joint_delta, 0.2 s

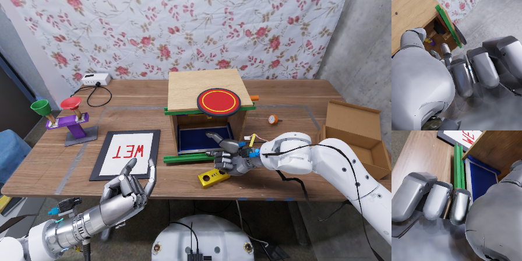R joints -61 -39 -16 -126 109 -43 -50, 429 -3 108, 26 97 0, 1 0 100, 90, tips -72 -114 227, -71 -224 227, -20 -142 134, -1 -145 130, 17 -145 120. L joints 115 45 -9 -119 157 48 42, 298 172 215, 94 -9 34, -18 -95 25, 35, tips -77 146 216, -78 192 217, -35 150 115, -16 152 116, 7 157 113. Camera 42 28 609, 68 1 -74, 0 -100 -1

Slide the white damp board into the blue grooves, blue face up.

R489496506490499506501502t500500500i500501500 L500500500500500500500499t500500500i500500500
